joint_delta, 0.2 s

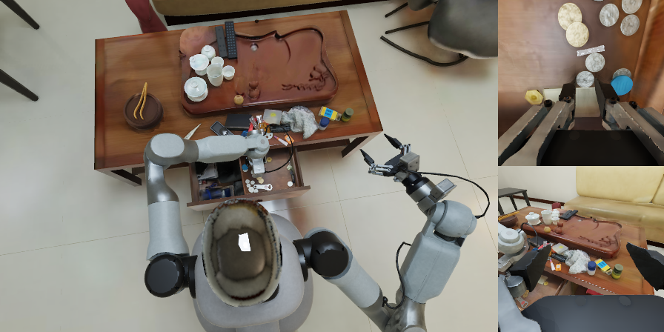R joints -119 54 122 121 64 -35 -57, 297 -443 608, 89 38 -25, 40 -92 2, 92. L joints 152 88 -91 -83 4 -6 61, 384 -89 153, 0 -1 -100, 1 100 -1, 24. Camera 71 -14 1398, 25 -4 -97, -14 -99 0

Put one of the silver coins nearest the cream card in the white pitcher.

L507494489499508498510484
